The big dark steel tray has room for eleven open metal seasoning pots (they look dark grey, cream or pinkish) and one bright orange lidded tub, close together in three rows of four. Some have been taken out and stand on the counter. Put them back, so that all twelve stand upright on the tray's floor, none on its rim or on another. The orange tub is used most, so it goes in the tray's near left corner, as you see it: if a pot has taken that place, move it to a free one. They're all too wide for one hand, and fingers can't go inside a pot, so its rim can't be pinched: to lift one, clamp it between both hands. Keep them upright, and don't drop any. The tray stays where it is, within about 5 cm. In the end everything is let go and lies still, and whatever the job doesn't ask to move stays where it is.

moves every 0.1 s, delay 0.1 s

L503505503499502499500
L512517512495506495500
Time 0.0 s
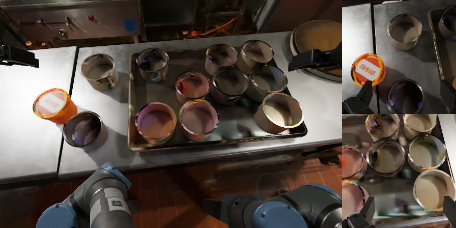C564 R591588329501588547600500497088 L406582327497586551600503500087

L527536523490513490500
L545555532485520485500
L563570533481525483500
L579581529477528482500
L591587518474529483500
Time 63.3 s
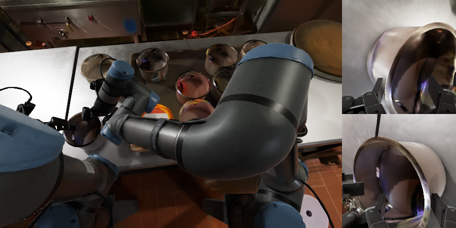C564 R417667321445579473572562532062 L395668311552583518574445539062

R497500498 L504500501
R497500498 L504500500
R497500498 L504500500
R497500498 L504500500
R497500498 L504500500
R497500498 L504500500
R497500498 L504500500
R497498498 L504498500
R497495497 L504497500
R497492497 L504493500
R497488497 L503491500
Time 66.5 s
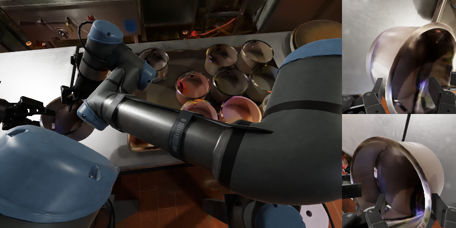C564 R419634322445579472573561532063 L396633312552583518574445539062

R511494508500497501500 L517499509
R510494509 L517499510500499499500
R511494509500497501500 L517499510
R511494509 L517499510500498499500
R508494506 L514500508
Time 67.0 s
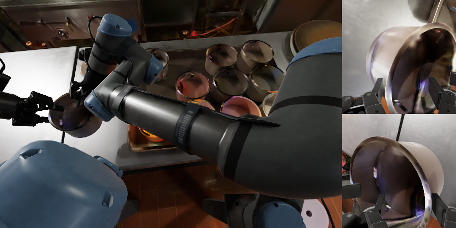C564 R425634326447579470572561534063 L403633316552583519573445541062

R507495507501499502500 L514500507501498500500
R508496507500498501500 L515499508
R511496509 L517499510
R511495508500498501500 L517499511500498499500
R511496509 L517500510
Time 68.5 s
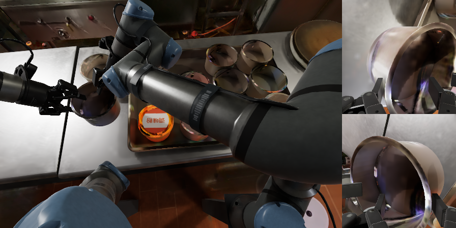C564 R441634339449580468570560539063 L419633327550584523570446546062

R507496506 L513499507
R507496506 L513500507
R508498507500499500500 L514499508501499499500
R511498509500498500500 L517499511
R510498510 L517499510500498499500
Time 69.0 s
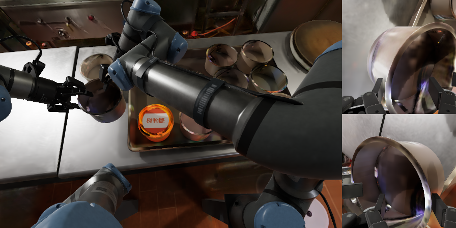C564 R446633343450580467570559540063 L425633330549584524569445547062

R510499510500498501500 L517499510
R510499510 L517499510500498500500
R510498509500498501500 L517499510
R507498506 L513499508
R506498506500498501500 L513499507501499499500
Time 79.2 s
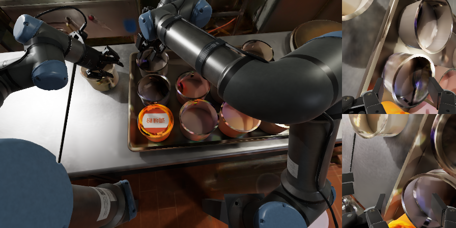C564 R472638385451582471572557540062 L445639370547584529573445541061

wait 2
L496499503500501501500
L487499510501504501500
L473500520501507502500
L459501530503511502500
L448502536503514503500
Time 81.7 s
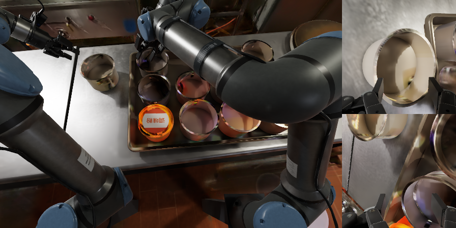C564 R468640387451583473574556537062 L390645397555582518584446493061

R446510521503515498500
R439510521503517499500
R434509521503518500500
R433507518502519501500
R436506514501518503500
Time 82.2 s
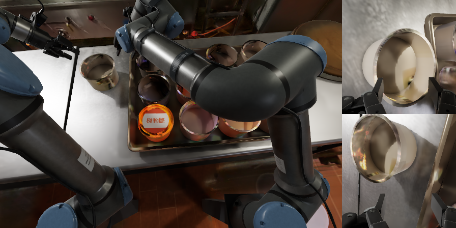C564 R441644396447584490582554519062 L390645397555582518584446493061

R444504510501516503500
R456503507500512504500
R472500504500508502500
R487500501500503502500
R496499500
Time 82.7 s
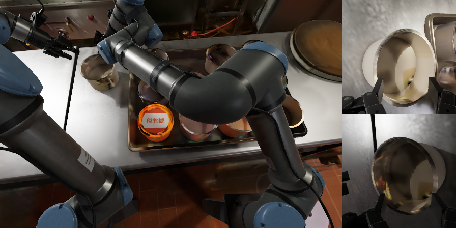C564 R423645399443582500582557505062 L390645397555582518584446493061

hold
hold
hold
R500506500 L500506500
R500512500 L500512500
R501517500 L500517500
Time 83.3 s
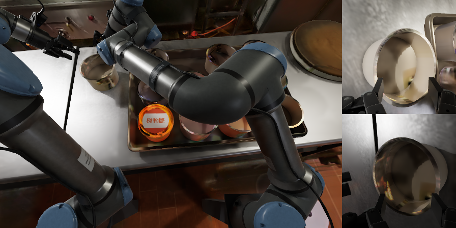C564 R423646399442582500582558506062 L390646397554582518584446493061

R501518500 L500519500
R501518500 L500519500
R500518500 L500519500
R501517500 L501518500
R501511500 L501513500
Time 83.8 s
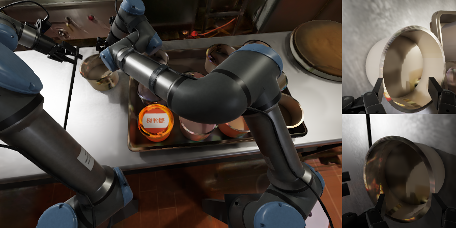C564 R423654399442582500582558506062 L390653397554582518584446493061

R501510500 L500512500
R500510501 L500512500
R500513501 L500515500
R500512500 L501513500
R501511500 L501512500
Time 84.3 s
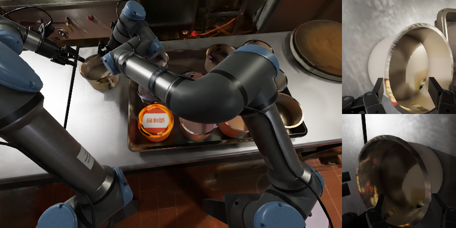C564 R423659399442582500582558506062 L390658397554582518584446493061

R500510500 L501511500
R499509500 L502510500
R498508500 L503510500
R498507500 L503509500
R498506500 L504508500
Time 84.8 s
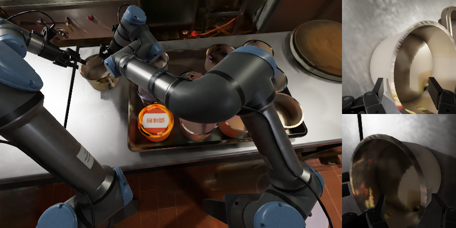C564 R423662399442582500582558506062 L390662397554582518584446493061

R498505500 L503507500
R498504500 L504506500
R497503500 L504506501
R497503500 L504505501
R497503500 L504505500
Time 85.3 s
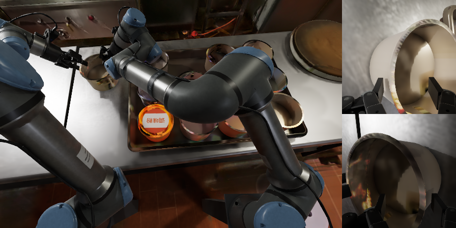C564 R422664399442582500582558506062 L391663398554582518584446493061

R497502500 L503505500
R497501500 L504504500
R497500500 L504503501
R497499500 L504502500
R497499500 L504502500
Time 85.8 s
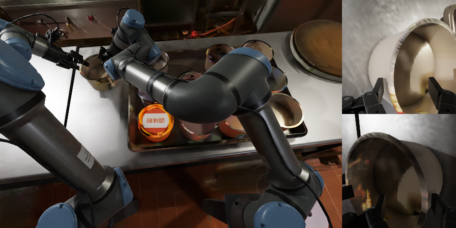C564 R421665399442582500582558506062 L392664398554582518584446493061

R497499499 L504502500
R497500499 L505501500
R496499499 L505500500
R496499500 L504500500
R497499499 L504500501
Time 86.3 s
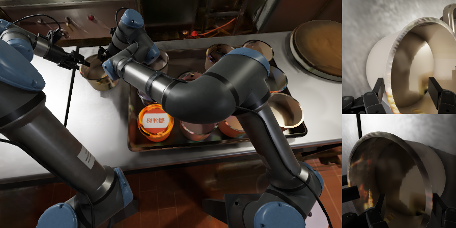C564 R420665399442582500582558506062 L393665397555582518584446493061

R497499499 L504500501
R498499499 L504500500
R498499499 L504500500
R497499499 L503500500
R497499499 L503500500
R498499499 L503500500
R498499498 L503500500
R498499498 L503500500
R498499498 L503500500
R497498498 L504499500
R497497498 L504499500
R496495498 L505498501
R496494498 L505497501
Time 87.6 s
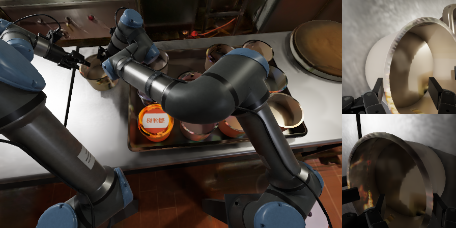C564 R420665399443582500582557505062 L394665397554582518584446493061

R496491498 L505494501
R496488497 L505491500
R495479498 L504484501
R495471498 L504478501
R495459498 L504467501
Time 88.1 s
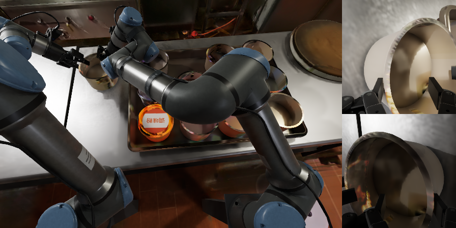C564 R420661399443582500582557505062 L394660398554582518584446493062

R496453497 L505460500
R495447498 L504454501
R495447498 L504454501
R495447498 L504454501
R496448497 L505455500
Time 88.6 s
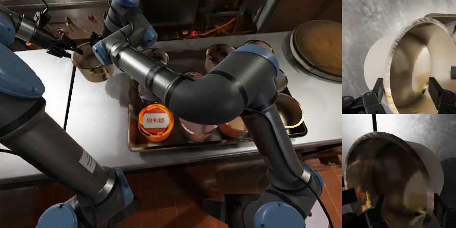C564 R420643399443582500582557505062 L394641398554582518584446493062

R496456497 L505463500
R496463497 L505471500
R496477497 L505484501
R496485497 L504492501
R496492497 L505499500
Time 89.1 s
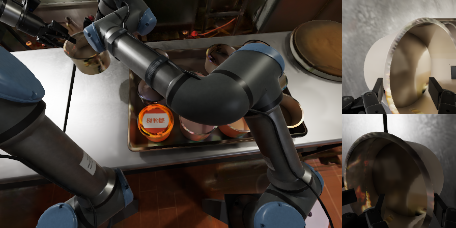C564 R420631399443582500582557505063 L394630398554582518584446493062

R496492497 L505500500
R496493497 L505500500
R496493497 L505499501
R496493497 L505499501
R496493497 L505499501
R496493497 L505500500
R496493497 L505500500
R502493497500501501500 L510500502
R508492498 L516499503500502500500
R513492499500502501500 L522499504
R514492501 L523499504500503500500
R513493500501502501500 L522499504500503499500
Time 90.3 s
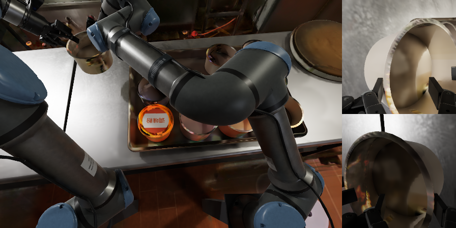C564 R424631399444583501583556503063 L398630398554582518584447492062

R514492500 L522499504500504499500
R513492499501502501500 L522500504500503499500
R512492500500502501500 L521501504500503499500
R512493500 L520501504
R513493500500502502500 L521500504500503499500
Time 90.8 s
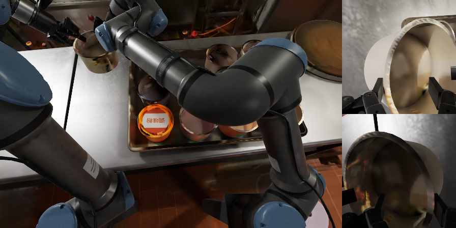C564 R431631400444583503583556500063 L405629400554582516584447489062

R514493500501502502500 L522500505
R513492499 L522500505500503499500
R513492500501502501500 L521501504500503499500
R514493500 L522501504500503499500
R514493500500502501500 L522501504500503500500
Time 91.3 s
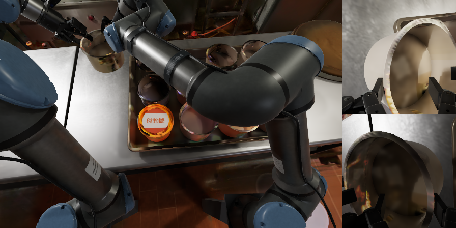C564 R438631401444583505583556497063 L412629401555582514583447486062

R513493501500502501500 L521501504
R512493500 L520501504500503499500
R512493500501502501500 L520501504500503499500
R514493500 L522501504500503499500
R514493500501502501500 L522501504500503500500
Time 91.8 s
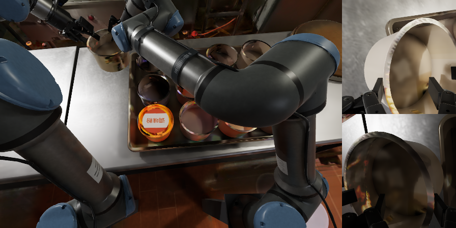C564 R445631401444583507583556494063 L419629403555582513583447483062

R513493501500502502500 L522501504500503499500
R513493500500502502500 L521501504500503499500
R513493500500502502500 L521501504500503499500
R512493500 L521500504
R512493500501502501500 L521501504499503500500
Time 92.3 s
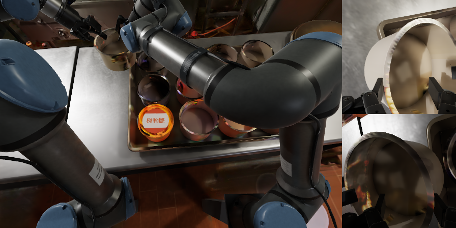C564 R453631402444582508582557491063 L427629405556582511582447479062

R512493500 L521501503
R514493500501502501500 L522501503499503499500
R514493501501502501500 L522501503500503499500
R514493501 L522501504500503499500
R513494501500502501500 L522501504500503499500
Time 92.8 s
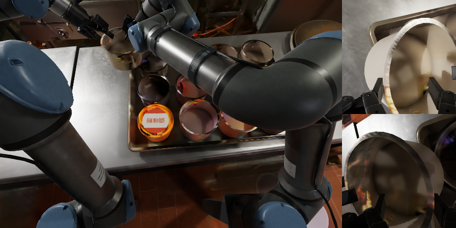C564 R460631403445583510582556488063 L434629406556583509582447477062

R513494501500502501500 L521501503
R512494500 L520501503500503499500
R512493500501502501500 L521500503
R513494501 L521501504500503500500
R514494501501502502500 L522501503500503500500
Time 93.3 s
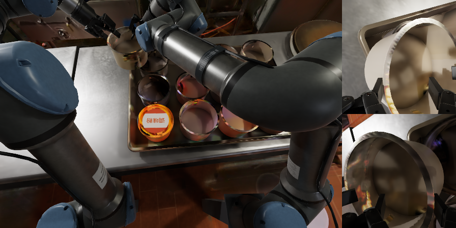C564 R466631403445583512581556485063 L441629408556582508581447475062

R514494501501502502500 L522501503500504499500
R513493500501502501500 L522501503500503499500
R513493500500502501500 L522501503
R514494501500502501500 L522501504500503500500
R512494500 L521501503500503499500
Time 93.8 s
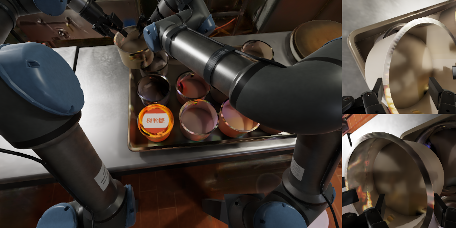C564 R474631404445583513581556482063 L448630409556582506580447471062

R512494501501502501500 L520501503500503499500
R512494501 L520501502499502499500
R514494501501502501500 L522501503499503500500
R514494501501502501500 L522501503500503500500
R514494500 L522502503500503500500
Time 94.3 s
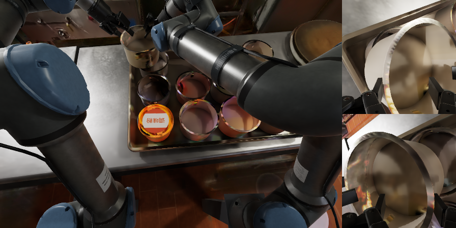C564 R480631405446583515580556480063 L455630411556583504579448468062

R513494501501502501500 L522502503500503499500
R514494501501502501500 L522502503499503499500
R512494501 L520501502
R513494501500502501500 L521501502500503499500
R513495501500502501500 L521501502
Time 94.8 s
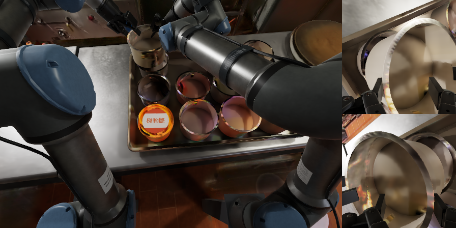C564 R487631406446582517579557477063 L462630412556583502578448466062

R514495501 L522501503500503499500
R513495501501502501500 L522501503500503500500
R513494501 L522501503500503500500
R514495501501503501500 L522502502500503500500
R514494501 L522501502499503499500
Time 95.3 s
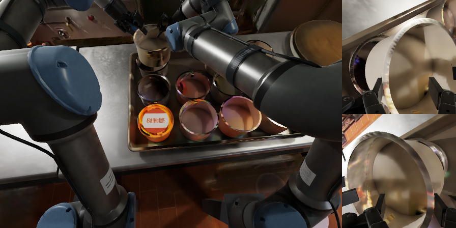C564 R494631406447583518579556474063 L469630414556583501577448463062

R512494501501502501500 L520501502499503499500
R512494501501502501500 L521501502
R513495501 L521502502500502499500
R514495502500502501500 L523502503500503499500
R514495502 L522501503500503499500
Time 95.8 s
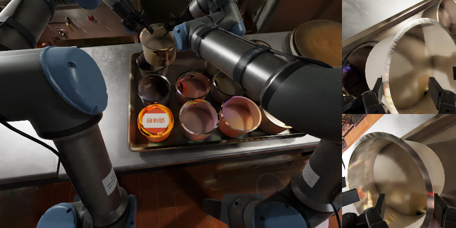C564 R501631407447582520577557472063 L476630415557582499575448461062

R513495501500502501500 L522501503500503500500
R513494501 L522501502500503500500
R513495501501503501500 L522502502500503500500
R513495501 L521502501499503499500
R512495501501502501500 L521502501
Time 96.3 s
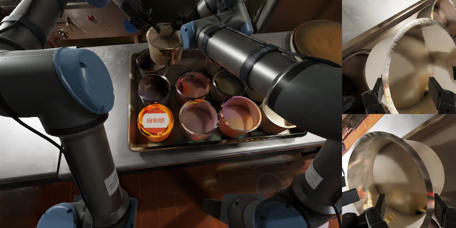C564 R508632407448582522576557468063 L484630417556583497574448458062

R513495501501502501500 L521501501499503499500
R513495501 L522502502
R514495501501502501500 L522502502500503500500
R514495502 L522502502500503500500
R513495501500502501500 L522501502500504500500
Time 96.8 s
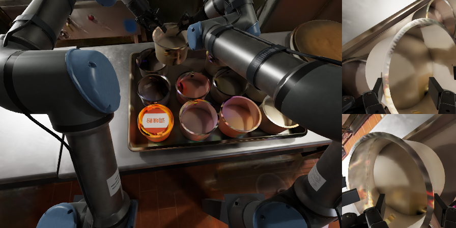C564 R515632408448582523575557466063 L491631418556583496573448455062

R513495501 L522502501500503499500
R512495501500502501500 L521502501
R512496501501502501500 L521502501500502499500
R513496501 L521502502499503500500
R514496501501502501500 L522502501499504500500
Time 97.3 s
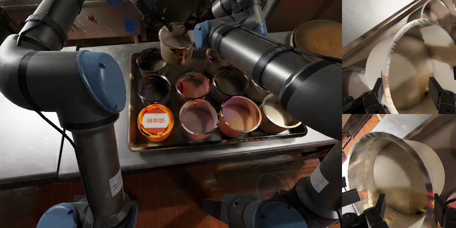C564 R521632409449582525574557463063 L498631420556583494571448453062

R514495502501502500500 L522503501499503500500
R513496501 L521503501500503499500
R513495502501502500500 L522502501
R514496501501502501500 L522502501500503499500
R513496501 L521502501
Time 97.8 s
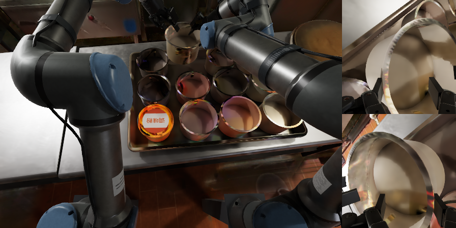C564 R528633410450583527573556461063 L505631421556583492570448450062

R510500501501502501500 L518507500500503500500
R507505501 L515512500
R506509501 L514516500
R506511502 L514516500499502499500
R505512501500501501500 L513515499
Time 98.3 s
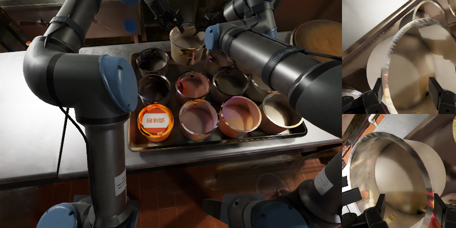C564 R533636410451582528572557460062 L510636422556583491569449449062

R502512501 L510516499
R500513500 L508516498
R498514500 L506519497
R498515500 L506519497
R498515500 L506519498
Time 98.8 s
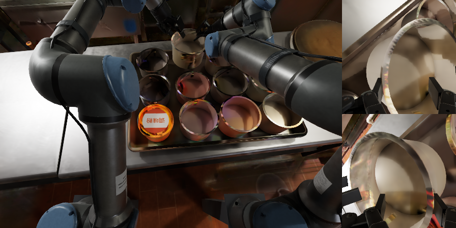C564 R534643410451582528571557459062 L511642422556582491568448448062

R498515501 L506519498
R498514500 L506518498
R498514501 L505518497
R498509500 L505513497
R498509501 L505514497
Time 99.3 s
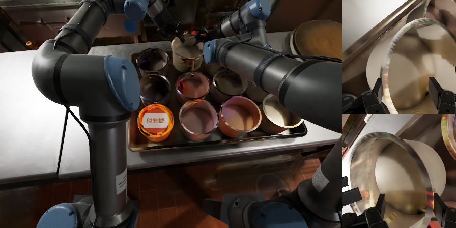C564 R534650410451582528571557459062 L511649422556582491568448448062

R498509500 L505514498
R498512500 L505517498
R498511500 L505515498
R498510501 L505514498
R498509500 L505512497
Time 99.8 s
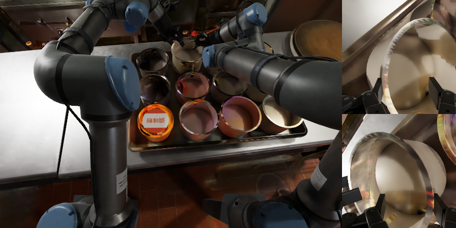C564 R534655410451582528571557459062 L511655423556582491568448448062

R498507500 L505511497
R498506500 L505510497
R498505501 L505510498
R498505501 L505510498
R498504500 L505509498
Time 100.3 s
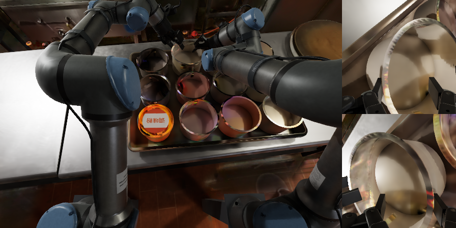C564 R534659410451582528571557459062 L511659422556582491568448448062

R498504500 L505508498
R498503500 L505507497
R498503501 L505507497
R498502500 L505506497
R498501501 L505505498
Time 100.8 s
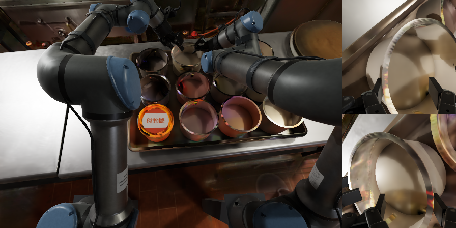C564 R534661410451582528571557459062 L511661422556582491568448448062

R498501500 L505505498
R498501501 L505505498
R498500500 L504504498
R498500500 L504505498
R499500500 L504505498
